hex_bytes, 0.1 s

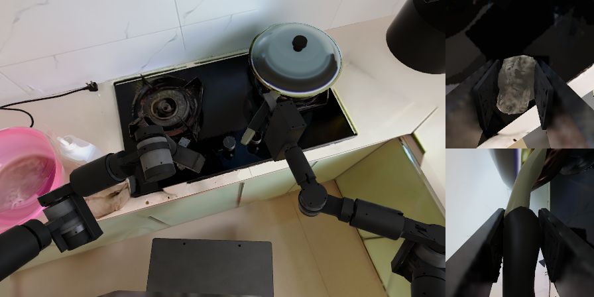R 116 652 409, -28 15 95, -9 98 -19, 24. L -136 777 272, 8 98 16, 91 0 -41, 25. Camera 832, -2 93 37, 100 2 0

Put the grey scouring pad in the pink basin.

800800800800800800FFF84972676F82783C864FFF
